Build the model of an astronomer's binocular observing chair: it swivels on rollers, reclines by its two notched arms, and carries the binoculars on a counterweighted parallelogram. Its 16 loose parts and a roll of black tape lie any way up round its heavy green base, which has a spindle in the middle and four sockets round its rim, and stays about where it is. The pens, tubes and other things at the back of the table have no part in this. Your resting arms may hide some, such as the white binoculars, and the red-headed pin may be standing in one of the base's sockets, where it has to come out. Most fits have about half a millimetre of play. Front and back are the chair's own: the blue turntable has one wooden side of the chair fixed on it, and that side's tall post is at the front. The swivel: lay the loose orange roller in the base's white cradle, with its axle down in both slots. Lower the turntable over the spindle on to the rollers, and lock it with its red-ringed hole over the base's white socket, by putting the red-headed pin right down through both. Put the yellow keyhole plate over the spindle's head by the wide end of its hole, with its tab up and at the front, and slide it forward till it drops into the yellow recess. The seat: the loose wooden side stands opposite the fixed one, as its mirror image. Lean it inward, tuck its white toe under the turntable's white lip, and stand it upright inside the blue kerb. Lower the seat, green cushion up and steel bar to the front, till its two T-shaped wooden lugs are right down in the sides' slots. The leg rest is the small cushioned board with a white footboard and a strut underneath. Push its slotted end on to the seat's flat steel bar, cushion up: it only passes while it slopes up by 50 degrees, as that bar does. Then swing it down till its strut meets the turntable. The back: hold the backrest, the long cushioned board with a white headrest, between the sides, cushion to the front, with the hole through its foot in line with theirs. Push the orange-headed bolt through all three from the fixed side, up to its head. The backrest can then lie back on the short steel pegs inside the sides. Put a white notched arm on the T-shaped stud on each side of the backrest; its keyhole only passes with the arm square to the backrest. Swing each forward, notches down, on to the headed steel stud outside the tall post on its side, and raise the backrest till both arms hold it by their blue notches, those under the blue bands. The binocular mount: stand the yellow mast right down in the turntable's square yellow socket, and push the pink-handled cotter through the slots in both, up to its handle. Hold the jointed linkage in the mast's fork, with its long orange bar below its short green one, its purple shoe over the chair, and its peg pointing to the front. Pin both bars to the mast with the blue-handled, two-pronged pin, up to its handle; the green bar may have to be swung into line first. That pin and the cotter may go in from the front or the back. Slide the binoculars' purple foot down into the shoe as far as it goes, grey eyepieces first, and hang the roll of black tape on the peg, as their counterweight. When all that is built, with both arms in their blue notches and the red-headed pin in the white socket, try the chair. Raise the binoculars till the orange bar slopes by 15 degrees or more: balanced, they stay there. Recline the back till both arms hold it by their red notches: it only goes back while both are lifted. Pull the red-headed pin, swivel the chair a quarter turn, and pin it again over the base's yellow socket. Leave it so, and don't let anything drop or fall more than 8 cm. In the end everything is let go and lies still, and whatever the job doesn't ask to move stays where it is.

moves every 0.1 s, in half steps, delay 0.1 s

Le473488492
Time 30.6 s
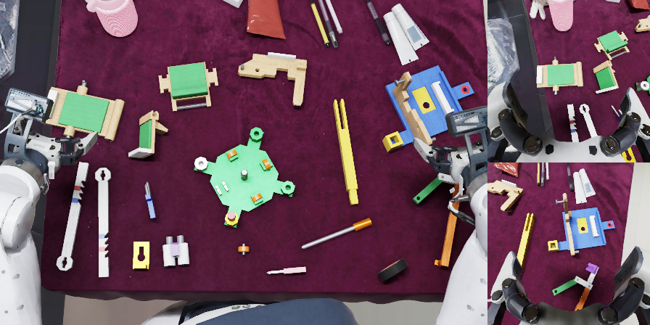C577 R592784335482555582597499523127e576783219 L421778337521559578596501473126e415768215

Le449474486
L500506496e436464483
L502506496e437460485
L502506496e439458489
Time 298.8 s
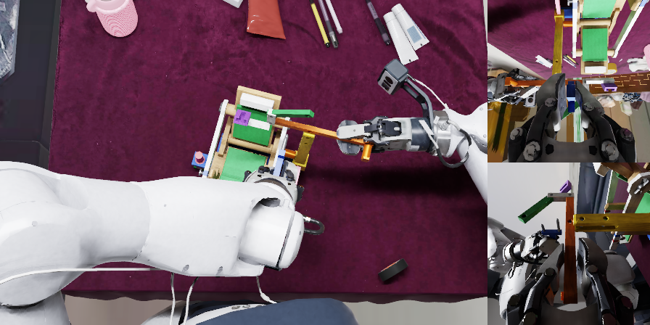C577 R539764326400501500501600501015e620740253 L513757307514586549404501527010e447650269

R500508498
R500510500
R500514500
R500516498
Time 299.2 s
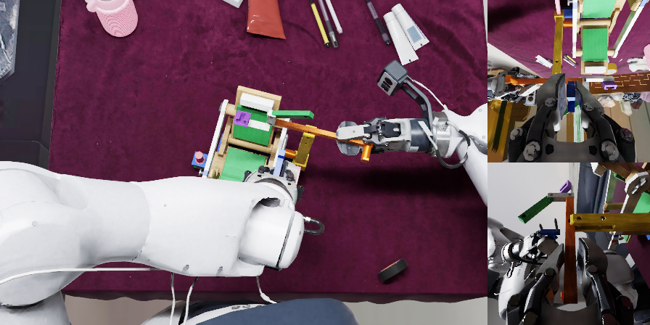C577 R538766326400501500501600501015e620741254 L513757307514586549404501527010e447650269

R500516498
R500514498
R500516500
R500516500
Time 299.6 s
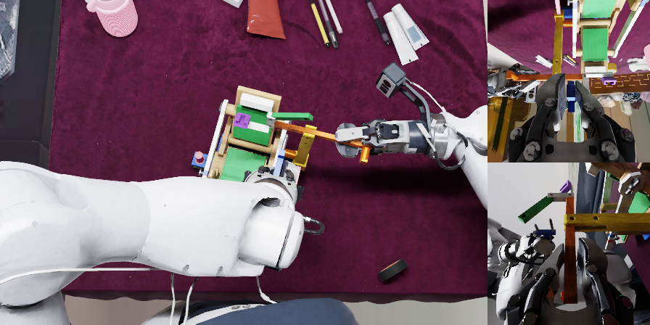C577 R538768326400501500501600501015e619741254 L513757307514586549404501527010e447650269

R500516500e500494504
R500516498e500492504
R500516500
R500512500
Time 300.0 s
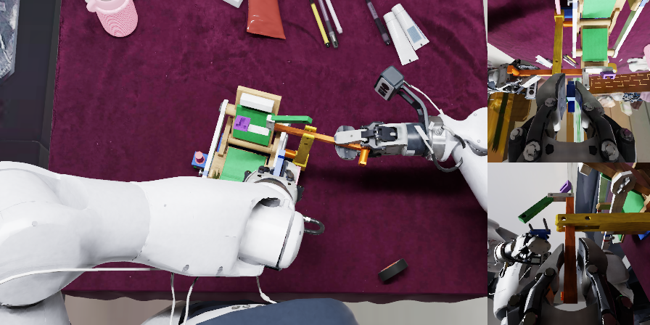C577 R538771325400501500501600501015e619741255 L513757307514586549404501527010e447650269

R500512500
R502514500
R500516500
R500514500
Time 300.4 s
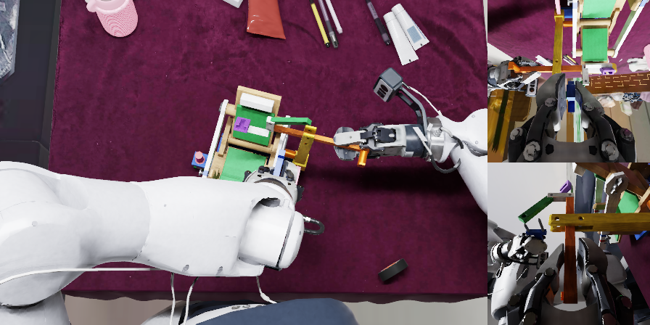C577 R538773326400501500501600501015e618742256 L513757307514586549404501527010e447650269

R500514498
R500514498
R500514500
R500512500
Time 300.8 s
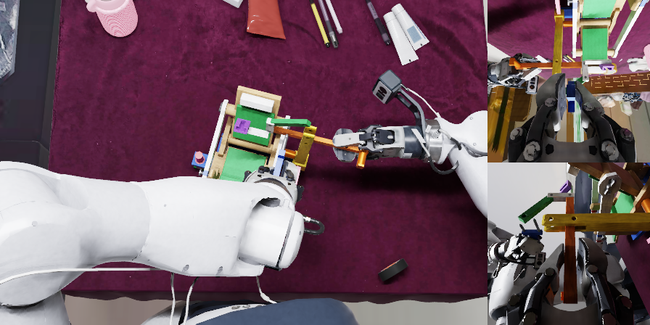C577 R538776326400501500501600501015e617743256 L513757307514586549404501527010e447650269

R500508500
R500504498
hold
hold
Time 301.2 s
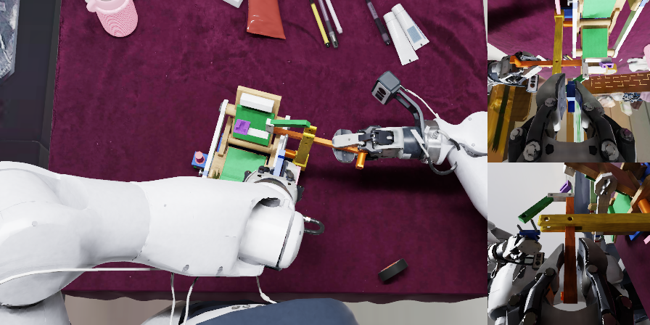C577 R538777326400501500501600501015e616744256 L513757307514586549404501527010e447650269

hold
L500500504
L503500510
L503500516e521488484
L503502512e526484480
L499498516
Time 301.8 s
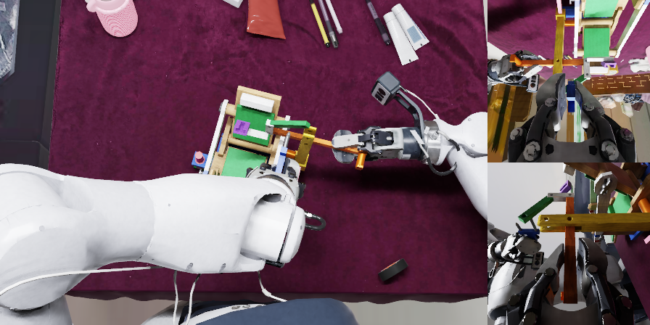C577 R538777325400501500501600501015e616744256 L514757309515586548404501527010e449649268

L501500516
L503500516
L503502510e515496491
L503502510e519494490
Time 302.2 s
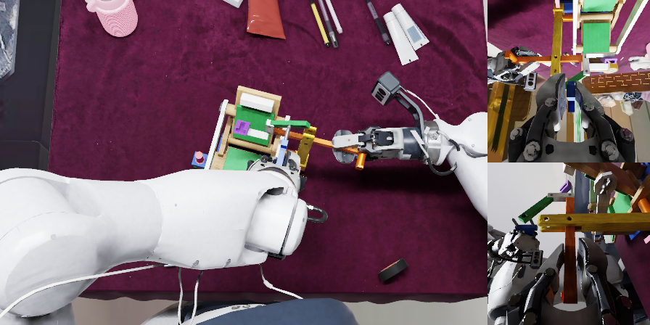C577 R538777325400501500501600501015e617744256 L514757312514586548404501527010e451648267

L501498516502498502491
L501498518
L501500512
L503506510
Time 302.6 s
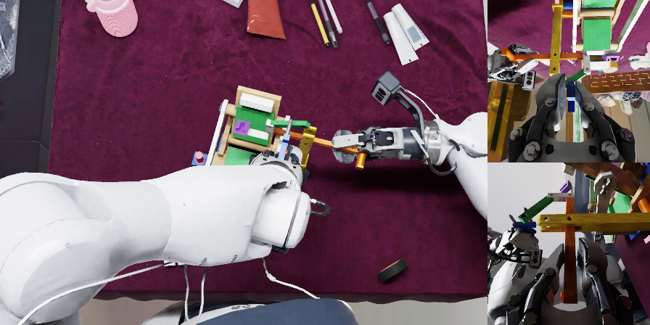C577 R538777325400501500501600501015e617744256 L515757314514586549403500526010e454648266

L507508509
L507508507
L506510504
L508512499e518504499
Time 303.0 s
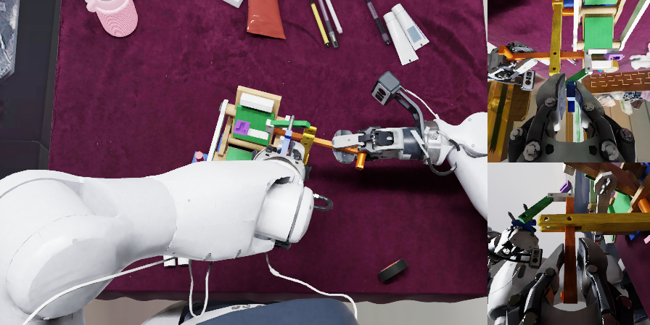C577 R538777325400501500501600501015e617744256 L516758316513586549403500526010e456649266

L508512497e518502499
L506508500
L506508500
L506512500
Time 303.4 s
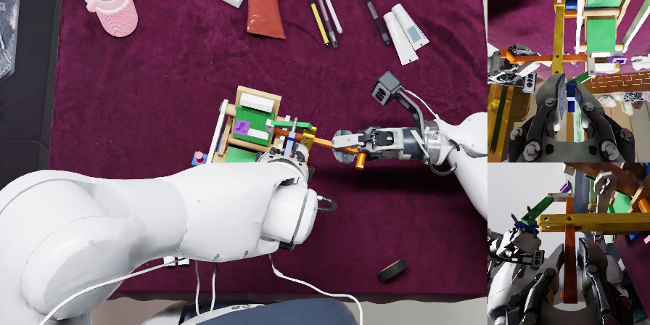C577 R538777325400501500501600501015e617744256 L518760316513586549403500526010e458649266

L506514498
L506512498
L504512498
L504514498
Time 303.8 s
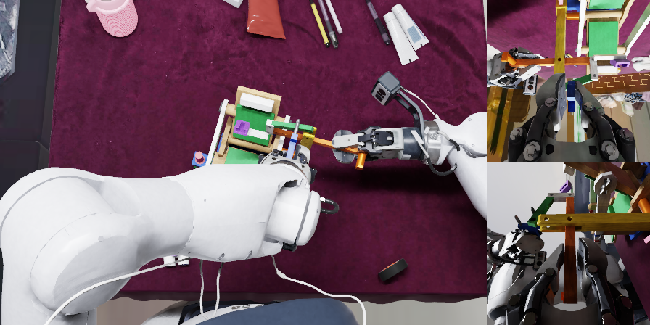C577 R538777325400501500501600501015e617744256 L519762315513586549403500526010e459650267

L504514498
L504514498
L504514498
L502510498
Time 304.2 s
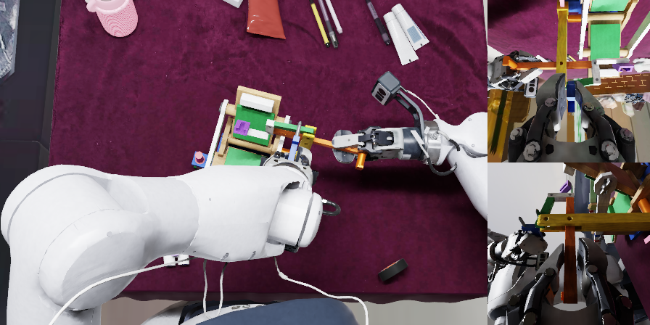C577 R538777325400501500501600501015e617744256 L520764315513586549403500526010e461652268

L500506500
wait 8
L500502500
L500504500
L500504500
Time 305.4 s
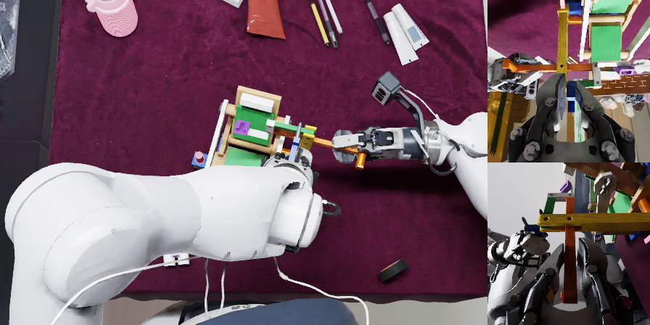C577 R538777325400501500501600501015e617744256 L520765315513586549403500526010e461652269

hold
hold
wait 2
L498498496
L497494492
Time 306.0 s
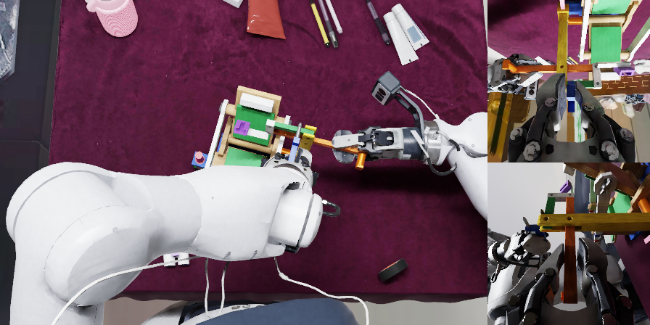C577 R538777325400501500501600501015e617744256 L520766315513586549403500526010e461653269

L494496478
L493494468
L495502462
L497504462
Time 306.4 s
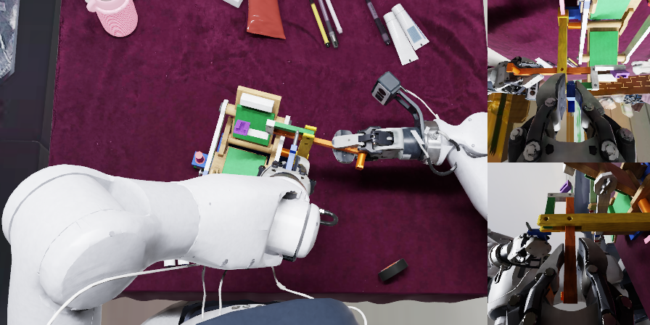C577 R538777325400501500501600501015e617744256 L518765310513586549403500526010e461652268

L506522471502500500491
L515534483502498500491
L513532487
L514524495e508528523
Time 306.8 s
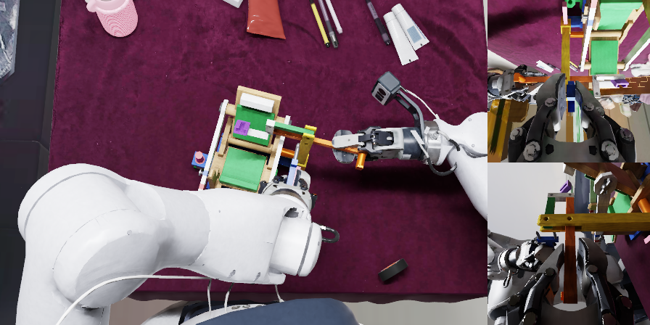C577 R538777325400501500501600501015e617744256 L519770307513585550403500525010e464654269

L512522499e504528524
L512524497
L510518499
L506514500
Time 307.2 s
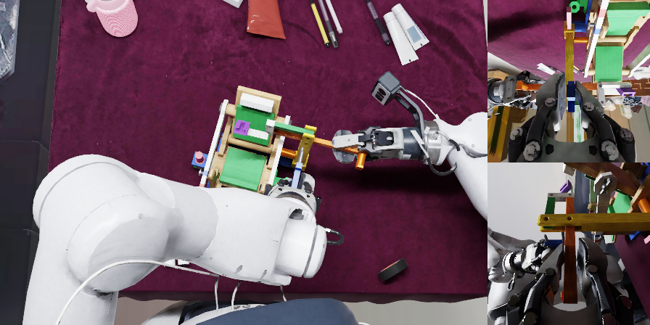C577 R538777325400501500501600501015e617744256 L522774306513585550403500525010e465658273

L504510504
L504512506e495520516
L504512506e495522518
L504508502
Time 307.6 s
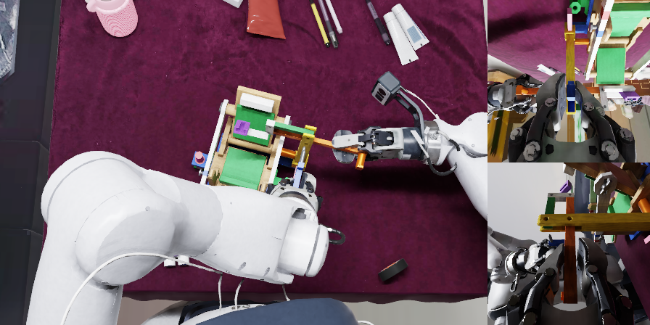C577 R538777325400501500501600501015e617744256 L522777307513585550403500525010e466661274

L504500504
L502498504
hold
hold
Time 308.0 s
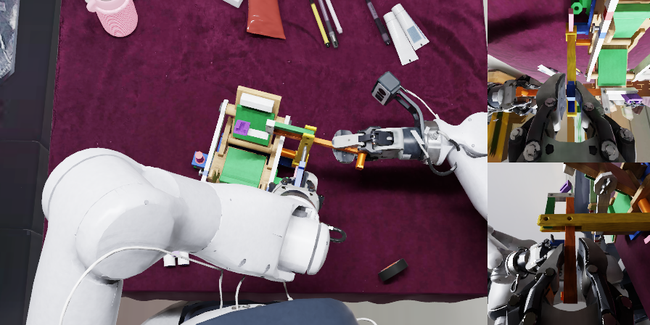C577 R538777325400501500501600501015e617744256 L523777308513585550403500525010e466662276

hold
L500500502
L502500506
L503500508
L501500508
L501500508
L501500508
